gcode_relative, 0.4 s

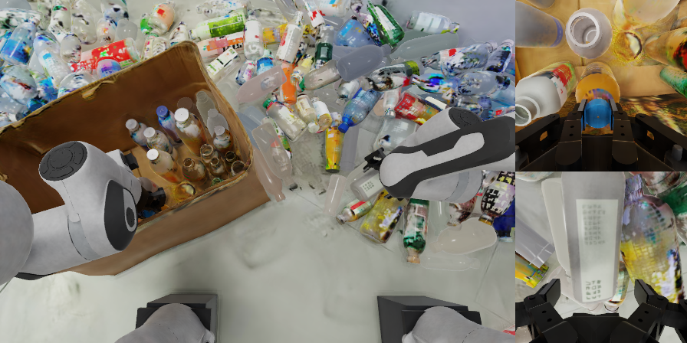R 385 -225 117, -12 15 -98, -83 -56 1, 85. L 282 384 215, -7 -2 -100, 43 -90 -1, 25. Camera 172 104 938, 29 2 -96, 1 -100 -1

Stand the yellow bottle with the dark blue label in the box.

T1 G91 G1 X0.0 Y0.3 Z-0.1
T2 G91 G1 X0.1 Y0.3 Z-0.2 A0.0 B0.0 C0.0 S0.0
